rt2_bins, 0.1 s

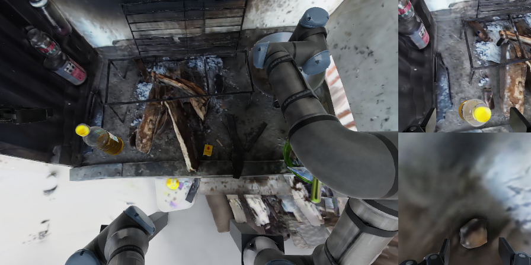R 757 -372 59, -1 0 -100, -55 -84 1, 62. L 405 373 410, 47 -2 -88, -5 -100 0, 88. Camera 239 -52 813, 29 4 -95, 5 -100 -3

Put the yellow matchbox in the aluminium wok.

0 124 132 143 128 128 127 75 128 128 128 128 128 128 0
